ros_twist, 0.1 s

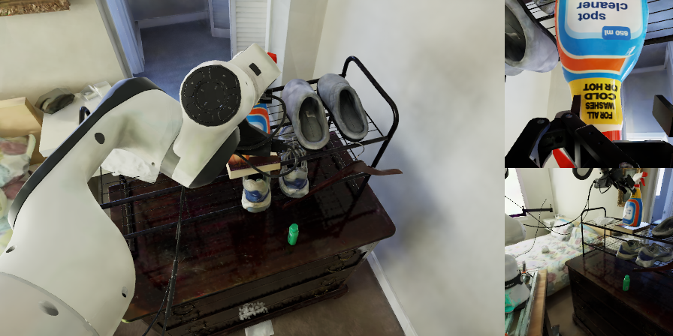R 672 128 524, 75 8 -66, -12 99 -2, 72. Camera 145 3 997, 58 10 -81, 19 -98 1

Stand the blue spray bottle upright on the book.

twist: {linear: {x: -0.115, y: -0.007, z: 0.040}, angular: {x: -0.01, y: 0.01, z: -0.03}}
gripper: {position: 0.072}
